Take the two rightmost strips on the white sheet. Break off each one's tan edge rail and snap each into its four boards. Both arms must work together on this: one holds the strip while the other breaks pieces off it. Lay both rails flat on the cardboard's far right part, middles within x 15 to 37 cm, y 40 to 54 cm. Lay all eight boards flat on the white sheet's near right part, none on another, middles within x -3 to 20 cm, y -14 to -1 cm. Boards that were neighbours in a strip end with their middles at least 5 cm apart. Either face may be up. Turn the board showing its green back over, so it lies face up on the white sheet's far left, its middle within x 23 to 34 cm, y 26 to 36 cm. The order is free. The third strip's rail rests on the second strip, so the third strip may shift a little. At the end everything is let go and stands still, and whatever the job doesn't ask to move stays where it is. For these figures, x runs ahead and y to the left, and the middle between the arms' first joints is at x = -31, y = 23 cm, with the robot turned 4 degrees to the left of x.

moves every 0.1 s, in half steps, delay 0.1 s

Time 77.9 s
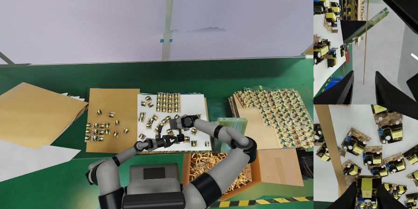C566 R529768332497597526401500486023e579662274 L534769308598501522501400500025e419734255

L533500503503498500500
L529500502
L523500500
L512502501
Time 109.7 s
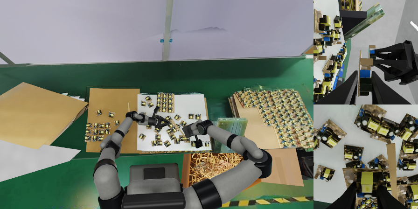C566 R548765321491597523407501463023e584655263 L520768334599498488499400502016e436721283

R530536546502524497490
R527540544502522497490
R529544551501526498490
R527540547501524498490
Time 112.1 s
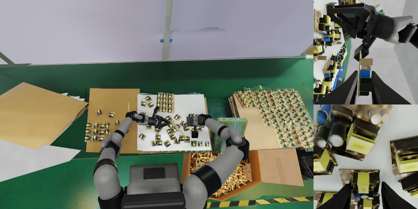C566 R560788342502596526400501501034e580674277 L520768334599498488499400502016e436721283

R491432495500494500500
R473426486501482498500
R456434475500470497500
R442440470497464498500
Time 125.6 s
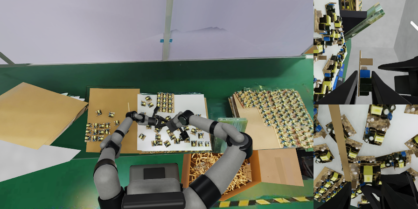C566 R522764329487597519419501441034e574659278 L520768333599499488499400502016e436721283

R497498498
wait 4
R500508500
R500514500498502499500
R502524501
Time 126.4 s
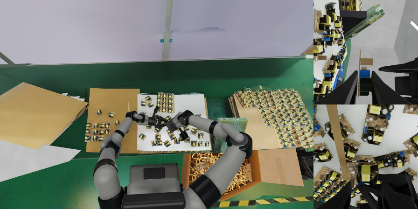C566 R521763329487597519420501440034e574659278 L520768333599499488499400502016e436721283

R503532502
R506530502
R506524499
R506516502
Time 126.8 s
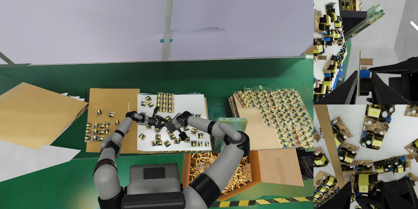C566 R521768329487597519420501440034e573662280 L520768333599499488499400502016e436721283

R506512502
R505508504500502497465
R505506504500502497465
R501504498498500499478
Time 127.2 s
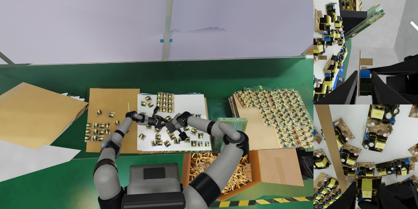C566 R521769329488597520420502441023e573662280 L520769334599499488499400502016e436721283

R503504500500500500478
R503504500500500500478
R501504498 L501500498500500500514
L501500498500500500511
L501500498500500500509
hold
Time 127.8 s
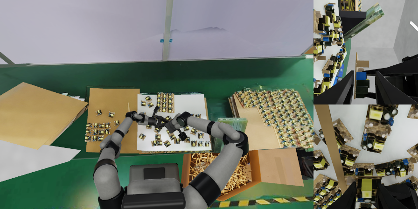C566 R521770329488597519420502440023e573663280 L520768334599498488498400502025e436721283

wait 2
L489502501
L480500502
L457502497500498500500
L439498493
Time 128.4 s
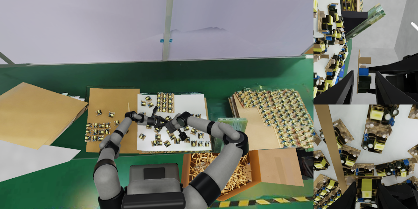C566 R521770329488597519420502441023e573663280 L517768334599499489499400501025e433721280

L466502466498488499500
L501504440498478499500
L519514424497480500500
R502498501500504500490 L517526420495482503500
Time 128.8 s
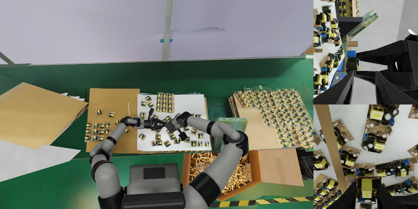C566 R521770329488597519420502441023e573663280 L515766328600497499497400499025e423725271

R503498502 L515518433498478503500
R503498502500506500490 L520508432499478502500
R508496503502514501490 L530508432499480502500
R511496506502520501490 L533512439496482502500
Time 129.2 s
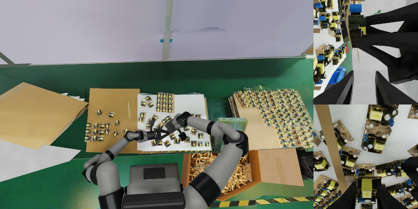C566 R522770329489597520418502443023e573663280 L520767315599499514499400498025e415730257

R512496504502518501490 L531510451499484502500
R501498498499510502490 L515506474500492500500
R503496500500514503490 L519508489
R505494504502520501490 L526508500
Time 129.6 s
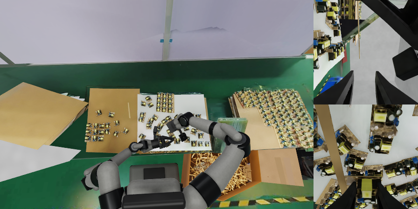C566 R524770330491597521412502453023e575662279 L525769306598499522499400501025e415734248

R508494503502520501490 L530502503
R503494502502516504490 L527500501
R505494504502520504490 L520504500
R509494505502524501490 L514506501
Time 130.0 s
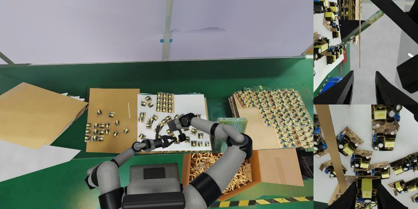C566 R526769331493597523406502465023e576662277 L530768308597499522499400501025e418736249

R508494503502520501490 L513504500
R502496501502512501490 L510506500
R503496500500514503490 L508506499
R504494501500518503490 L506506499
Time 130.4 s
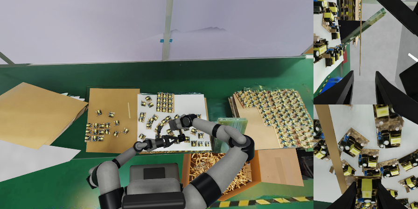C566 R528769331496597525403502476023e577662276 L532768308597498522498400501025e419737250

R503494502502514501490 L506506499
R500494503502510501490 L504506498
R497496500500510503490 L502506497
R500496500500508503490 L501506498
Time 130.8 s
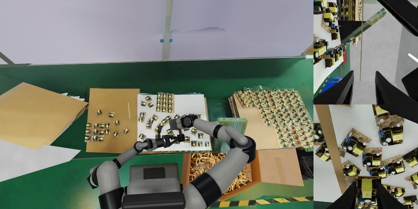C566 R529768332497597526401501484023e578662275 L533768308597498522498400501025e420737250

L501506498
R496496499 L501504498
R494496498
R496496499
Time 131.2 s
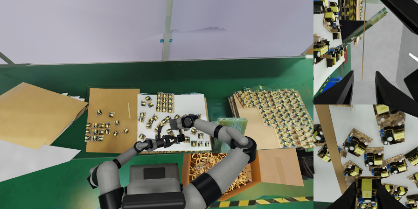C566 R529768332497597526401501486023e579662275 L533769308598499522499400500025e420737250

hold
hold
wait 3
L507500501
L517502501500500503500
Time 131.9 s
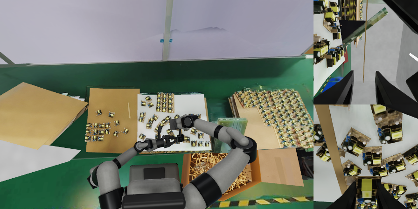C566 R529768332497597526401500486023e579662274 L533769308598499522499400500025e421738250

L529500502
L535498504
L528498507
L519498505
